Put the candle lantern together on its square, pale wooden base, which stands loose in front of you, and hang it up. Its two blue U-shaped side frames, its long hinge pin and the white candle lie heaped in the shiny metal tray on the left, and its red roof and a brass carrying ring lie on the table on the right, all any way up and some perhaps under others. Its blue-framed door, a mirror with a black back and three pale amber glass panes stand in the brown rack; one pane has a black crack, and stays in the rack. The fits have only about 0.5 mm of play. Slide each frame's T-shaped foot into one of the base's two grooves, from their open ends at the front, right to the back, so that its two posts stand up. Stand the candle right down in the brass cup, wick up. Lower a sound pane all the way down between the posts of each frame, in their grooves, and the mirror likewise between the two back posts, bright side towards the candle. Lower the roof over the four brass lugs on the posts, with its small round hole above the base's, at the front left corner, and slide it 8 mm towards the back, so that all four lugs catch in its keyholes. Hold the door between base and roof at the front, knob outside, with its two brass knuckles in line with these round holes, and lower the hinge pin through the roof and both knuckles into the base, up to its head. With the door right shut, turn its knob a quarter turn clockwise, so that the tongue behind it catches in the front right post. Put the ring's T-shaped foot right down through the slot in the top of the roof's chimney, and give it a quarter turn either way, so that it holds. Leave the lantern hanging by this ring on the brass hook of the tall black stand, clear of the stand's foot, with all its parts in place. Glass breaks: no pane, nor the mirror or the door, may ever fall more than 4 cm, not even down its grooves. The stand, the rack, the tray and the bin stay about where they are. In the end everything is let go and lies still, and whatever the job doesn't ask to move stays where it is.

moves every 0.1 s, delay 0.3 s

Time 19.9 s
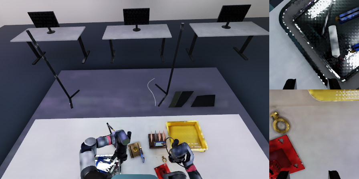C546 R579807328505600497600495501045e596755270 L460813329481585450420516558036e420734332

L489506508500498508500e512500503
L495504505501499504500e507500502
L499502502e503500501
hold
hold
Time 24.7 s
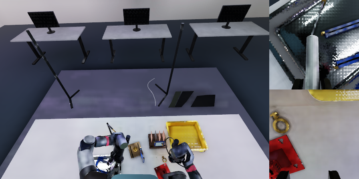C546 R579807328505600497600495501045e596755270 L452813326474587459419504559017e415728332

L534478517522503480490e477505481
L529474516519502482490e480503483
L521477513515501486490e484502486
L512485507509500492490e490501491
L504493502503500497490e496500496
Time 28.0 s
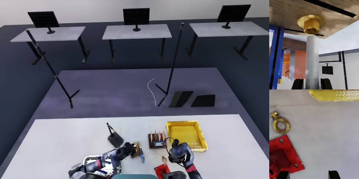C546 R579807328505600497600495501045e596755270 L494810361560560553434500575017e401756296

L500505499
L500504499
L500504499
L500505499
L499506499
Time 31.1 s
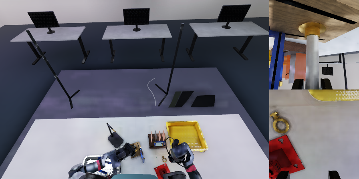C546 R579807328505600497600495501045e596755270 L494812360560560553434500575017e401756295

L499505499
L499505499
L500504499
L500504499
L500504499
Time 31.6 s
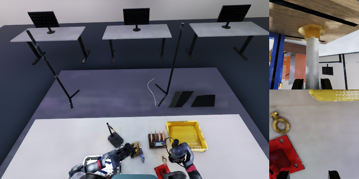C546 R579807328505600497600495501045e596755270 L494813360560560553434500575017e401756295

L500504499
L500504499
L500504499
L500504499
L500504499
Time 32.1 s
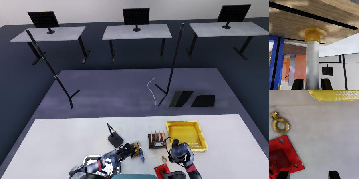C546 R579807328505600497600495501045e596755270 L494814360560560553434500575017e402757295

L500503499
L499503499
L499503499
L499503499
L499503499
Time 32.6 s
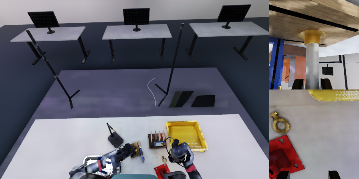C546 R579807328505600497600495501045e596755270 L494815360560560553434500575017e402757295

L499503499
L499503499
L499503499
L499503499
L499502499500500501516
L499502499500500500516
L489491490500500500515
L481478481
L484484487
L493495496
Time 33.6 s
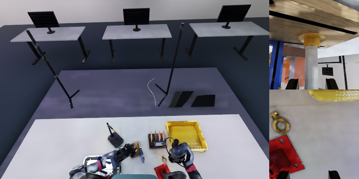C546 R579807328505600497600495501045e596755270 L493815359560560553434500575031e401757294

L499499501
L500498501
L500498501
L500498501
hold
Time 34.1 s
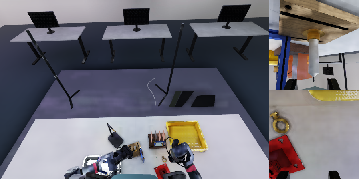C546 R579807328505600497600495501045e596755270 L489810355560560553434500575034e396754291

hold
L501501499499501502500e500498504
L503504496498504506500e501496513
L506507491497509511500e502492524
L504510485496514517500e503487534
L497512480495518523500e505481540
L485512478495521529500e506475544
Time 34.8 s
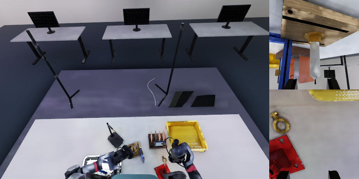C546 R579807328505600497600495501045e596755270 L489812354558565549437498577034e396752294

L470511478495523532500e507470544
L456506480494523534500e507466541
L444500484494522535500e508464536
L441492489494520533500e507465530
L443487494495516529500e506469523
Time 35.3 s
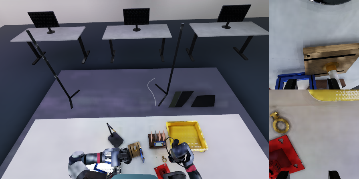C546 R579807328505600497600495501045e596755270 L480819342531592524472484595034e399741313

L455486497496512523500e505475517
L472490499498507514500e503484510
L490495501499503505500e501493504
L497498500
hold
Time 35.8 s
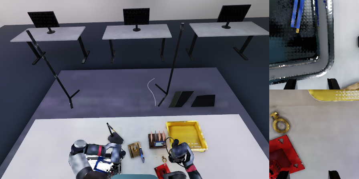C546 R579807328505600497600495501045e596755270 L453816336487598512507489599034e402727325

hold
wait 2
L495507494499503506500e509505505
L480518482496509521500e530514514
L469520477495515532500e547520519
L475511486498514527500e542515515
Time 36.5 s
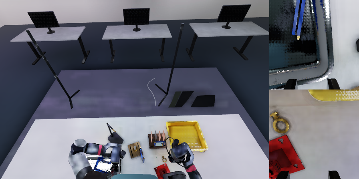C546 R579807328505600497600495501045e596755270 L451815336485598512509490599034e402726326

L490503496500507513500e521507507
L499501500500502503500
hold
hold
hold
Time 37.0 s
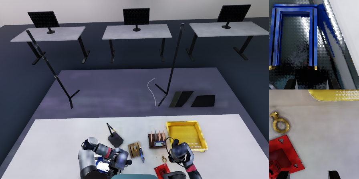C546 R579807328505600497600495501045e596755270 L440821330452586514528500596034e417732332

L497506501
L494511501
L492513500
L491513500
L491513501e492510491
L491513500e491512489
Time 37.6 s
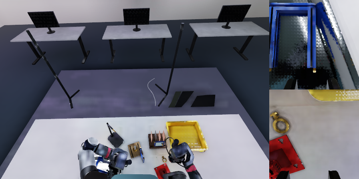C546 R579807328505600497600495501045e596755270 L440823331452587514528500596034e417732331

L491514499
L492512500
L492511501
L492511500
L494509499e494509491
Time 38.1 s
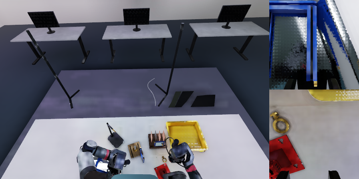C546 R579807328505600497600495501045e596755270 L436830332452587514528500596034e414737328

L496506499e493509491
L497503498499499500466
L497501499499500500466
L498500499500500500480
L499500499500500500486
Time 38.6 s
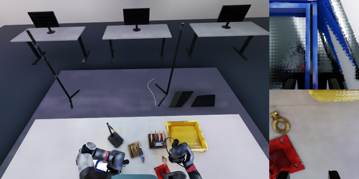C546 R579807328505600497600495501045e596755270 L434834332452587514528500596027e413740325

L500501499500500500485
L499501499500500500485
L496499494
L494497490
L494489490
L496481494
L498474499
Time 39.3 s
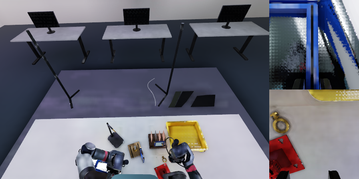C546 R579807328505600497600495501045e596755270 L433833331452587514529500596016e411739325

L500471502
L500460503
L500451502
L501444504
L501442504e495457512
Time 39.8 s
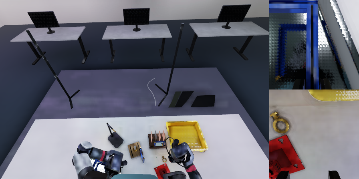C546 R579807328505600497600495501045e596755270 L431822328452587513529502596016e407733326

L501442504e498452513
L500441505
L500441504
L501441505
L501465504e500465501
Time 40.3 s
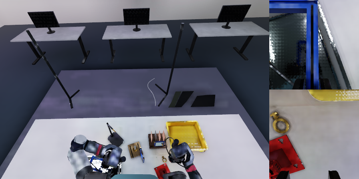C546 R579807328505600497600495501045e596755270 L431794328452587512528502596016e403715330

L501488504e503480502
L499498502
hold
hold
hold
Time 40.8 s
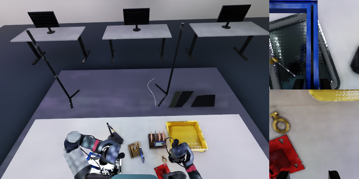C546 R579807328505600497600495501045e596755270 L431777329452587514528501596016e402701330

hold
L502502499499500499490e501502501
L508507495496501497490e500506501
L517515490493501493490e500513500
L527522484490502488490e499520500
L536527479487502484490e498526498
L544529475485502481490e498531496
L551528471483501478490e498536493
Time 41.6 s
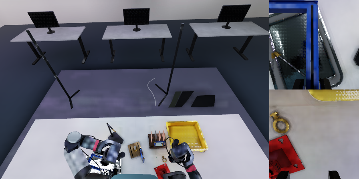C546 R579807328505600497600495501045e596755270 L436781326459591508530505595016e402704330

L557525470483500475490e496540489
L561521471484498472490e495542484
L564515475485495470490e494543478
L564509481487493469490e494544473
L561503490489490469490e494543468
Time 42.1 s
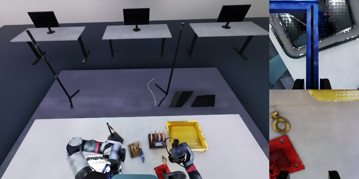C546 R579807328505600497600495501045e596755270 L461794313496598483538517591016e400720326

L555499500491487469490e494540463
L547497511494483471490e494537459
L535498520497480474490e494533455
L523500528499479477490e495528453
L509504533500477481490e496523453
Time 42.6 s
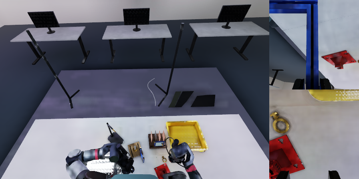C546 R579807328505600497600495501045e596755270 L492796309552580470533513593016e397740311

L498507535502476485490e497518453
L487510534503477489490e498513456
L480513531503479493490e499509460
L476514526502481496490e500506465
L477513519502484497490e501504471
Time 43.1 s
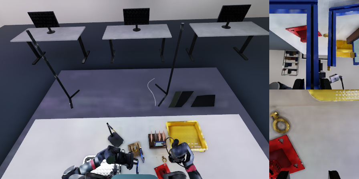C546 R579807328505600497600495501045e596755270 L499796325583556498499504600016e394752289

L481511513502488499490e501502478
L488507507500493499490e501501487
L495502503e501501495
hold
hold
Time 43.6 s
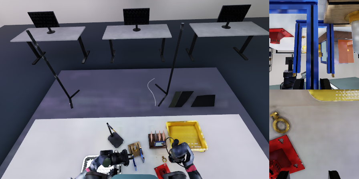C546 R579807328505600497600495501045e596755270 L489802336583550524473500596016e393754275

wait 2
L502502503501500501490
L504504505
L504504506501499501490
L503503505
L501501505
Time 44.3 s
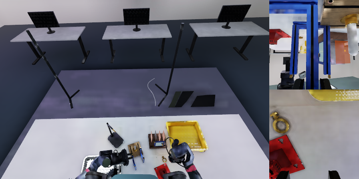C546 R579807328505600497600495501045e596755270 L489803337583550525471500596016e394755274

L500500505
L499500505
L498500505
L498500507
L497500509
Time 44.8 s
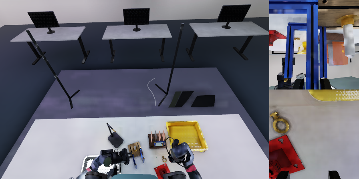C546 R579807328505600497600495501045e596755270 L489804340582551526470499595016e395756276

L496500511
L495501511
L497501507
L497501505
L497501506
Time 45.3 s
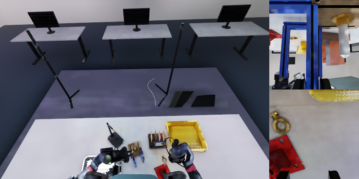C546 R579807328505600497600495501045e596755270 L489804343582550526470499595016e396756278

L497501507
L497501507
L497501506
L497501506
L497501505
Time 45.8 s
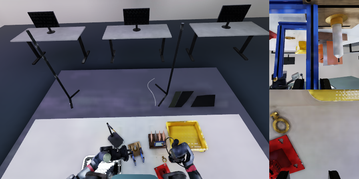C546 R579807328505600497600495501045e596755270 L488804346582550526470499595016e396756280

L497501504
L498501504
L498501504
L498501504
L498501504
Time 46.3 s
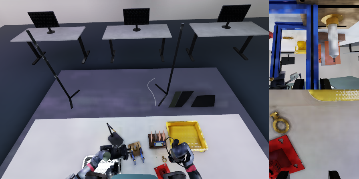C546 R579807328505600497600495501045e596755270 L487804348582550526470499595016e396756281

L498501504
L498501503
L498501503
L498501503
L498501504
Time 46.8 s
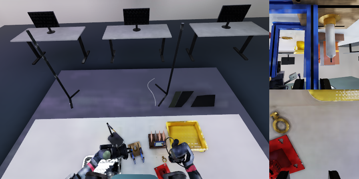C546 R579807328505600497600495501045e596755270 L487804349582550526470499596016e396756282

L498501504
L498501504
L497501504
L497501504
L498501504
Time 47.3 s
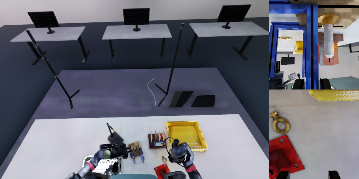C546 R579807328505600497600495501045e596755270 L487804350582550526471499596016e396756283

L498501503
L498501503
L498501502
L498501502
L499501501
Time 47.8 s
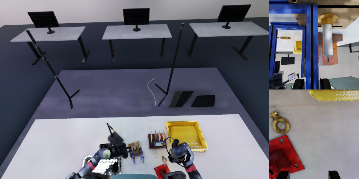C546 R579807328505600497600495501045e596755270 L486804351583550526471499596016e397756283

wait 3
L499501500501500500515
L500500500500500500515
L488486489499500500512
L478471477
L489466466
L508466458
L511479471
L504494489
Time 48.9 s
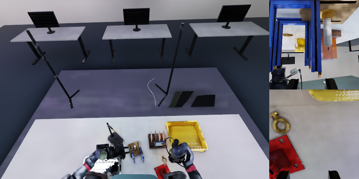C546 R579807328505600497600495501045e596755270 L481796347582551527470498595029e391751280

hold
hold
hold
L498500498498499500500e498497500
L491503496492498500500e493491502
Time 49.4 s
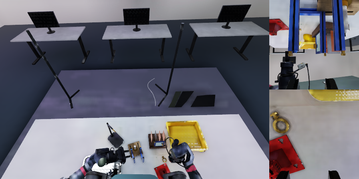C546 R579807328505600497600495501045e596755270 L484790338582551526471498596029e386747275

L482507493485496501500e487482505
L472510491478493502500e482472508
L464509489473491504500e479464511
L458508489470488506500e479457513
L454504492468484507500e481451514
L452499494468481507500e484447515
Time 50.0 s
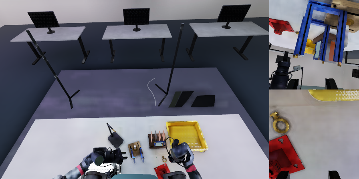C546 R579807328505600497600495501045e596755270 L475792335580557519462523590029e381738277

L453494496469480508500e488445515
L455491498471479509500e493446515
L460488500474478509500e498449513
L466486501478479509500e501454511
L472487502482483507500e504462509
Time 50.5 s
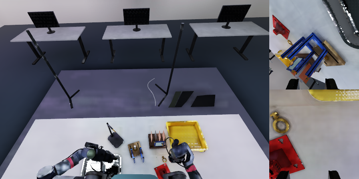C546 R579807328505600497600495501045e596755270 L453792331568573505434559547029e374714284

L480489502487487505500e504472507
L488493503493492504500e503483504
L495497501498497502500e501493501
hold
hold
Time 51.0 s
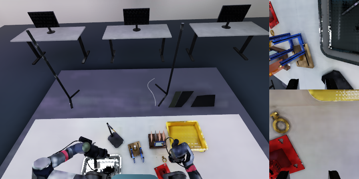C546 R579807328505600497600495501045e596755270 L439786332558581499419558503029e374695289

hold
hold
hold
R500485500500500500460
R500470500500500500460
R502478502501499499468e523476511
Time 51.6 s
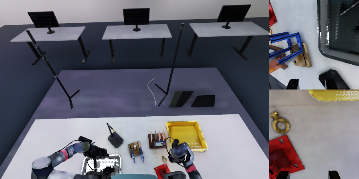C546 R579807328505600497600495501045e597755270 L438786332557582499418557501029e374694289

R501493501500499499488e509490504
hold
hold
hold
R501502501501499500500e501499499
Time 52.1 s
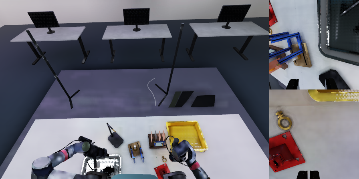C546 R579799328505600497600495501000e604748273 L438785332557582499418557501029e374694289

R501505504503495498500e501499497
R502509508506490496500e502498496
R500513513509485495500e503496495
R499515515511480493500e504495493
R496516516512475492500e505494492
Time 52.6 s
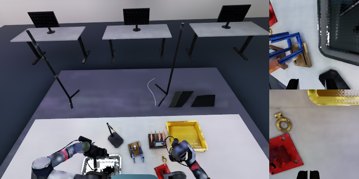C546 R579801329507600501600493506000e605747273 L438786332557582499418557501029e374694289

R492515516513470491500e505493491
R487513514514466490500e505493490
R479511510514463490500e506492489
R472509504513461491500e506491490
R465506498512460491500e506491490
